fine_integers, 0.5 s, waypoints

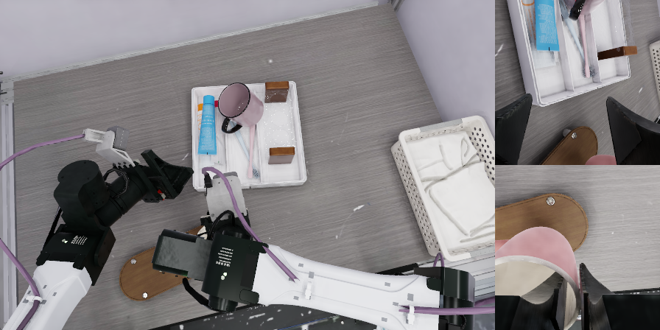R 195 8 136, 45 -8 -89, -5 -100 6, 10. L 354 100 141, 61 -65 -45, -30 -71 64, 74. Camera 151 -18 774, 27 -4 -96, -22 -97 -2
19516,816,13629,29865,-574,7179,1036,35430,10015,14088,21739,-296,9276,7421

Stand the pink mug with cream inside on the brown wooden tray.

20101,809,14696,29957,-1364,8035,0,40662,3421,14998,21430,-4366,9239,6046
